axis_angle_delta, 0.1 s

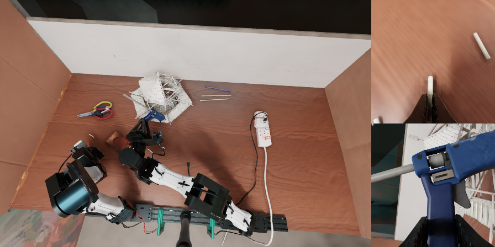R 355 205 242, 100 0 -1, -1 -29 -96, 23. L 260 524 21, 52 61 -60, 76 -65 0, 3. Camera 66 9 914, 40 3 -92, 7 -100 0

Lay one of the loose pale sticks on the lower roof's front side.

right position: 0.0 -0.1 -0.1; rotation: -0.81 0.33 -0.49 0.3; gripper: 0.0
left gripper: 0.0
